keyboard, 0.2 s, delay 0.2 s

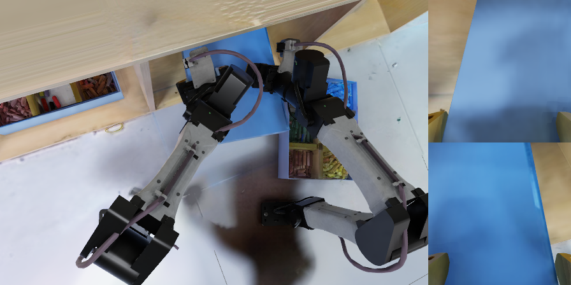R 257 661 272, -26 71 65, 96 25 11, 76. L 89 663 239, -7 72 70, 92 -22 33, 77. Camera 784, 18 98 10, 98 -18 0

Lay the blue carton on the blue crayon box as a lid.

R> d9 r1 s27 e2 L> d8 s23 e2 x1
